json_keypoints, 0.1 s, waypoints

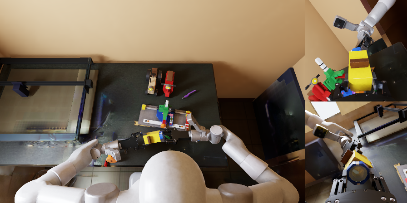R 308 -6 185, 1 100 -9, 94 -4 -35, 44. L 295 95 166, 22 -97 8, -83 -23 -51, 46. Camera 36 52 1191, 42 0 -91, 0 -100 0
{"right": {"points": [307.3, -125.4, 195.1, 278.1, -4.7, 195.7, 337.9, -7.0, 173.4]}, "left": {"points": [268.0, 211.4, 156.7, 267.3, 87.2, 149.5, 321.8, 102.4, 183.4]}}

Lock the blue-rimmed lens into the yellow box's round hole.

{"right": {"points": [318.3, -125.2, 193.1, 300.0, -6.5, 185.2, 320.0, -5.2, 183.9]}, "left": {"points": [267.7, 211.1, 156.1, 285.4, 92.1, 160.7, 302.8, 97.0, 171.6]}}
